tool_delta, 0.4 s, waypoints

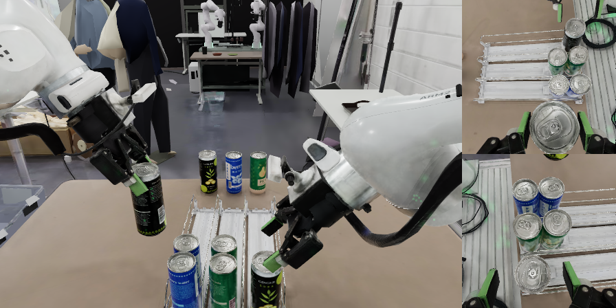R 57 392 439, -67 74 4, 5 0 100, 77. L -159 294 513, 53 85 -2, -5 0 -100, 58. Camera 567, -1 43 90, 100 1 0

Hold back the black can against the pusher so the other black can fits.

R477501528500500500499 L501515501500502500460
